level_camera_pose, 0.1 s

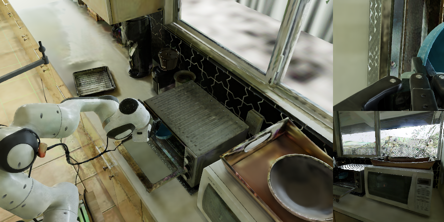R -55 997 892, 24 89 40, 72 -43 54, 4. Camera 1173, 0 69 73, 100 0 0
R486749473524589540572457554004

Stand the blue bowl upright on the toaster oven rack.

R488749473526588539574456551000
